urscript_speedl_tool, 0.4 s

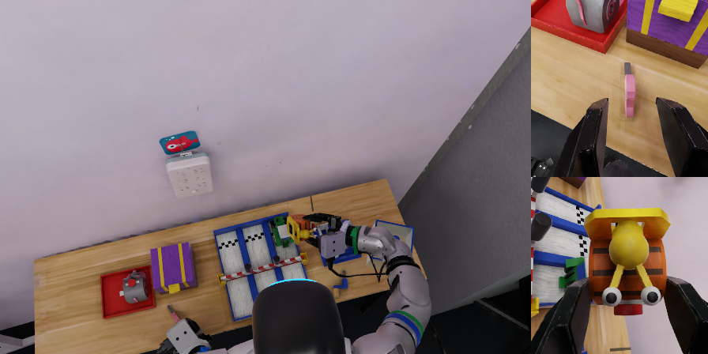R 86 1013 364, -88 37 30, -3 -67 74, 50. L -217 1105 152, -51 56 65, 78 -1 62, 35. Camera 1159, -1 90 44, 100 1 0

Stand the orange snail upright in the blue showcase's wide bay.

speedl(in_tool([-0.028, -0.014, -0.023, 0.29, -0.22, -0.62]), a=5) # right
rq_move(231) # right
speedl(in_tool([0.000, 0.001, 0.000, 0.01, 0.00, 0.00]), a=5) # left
rq_move(147) # left
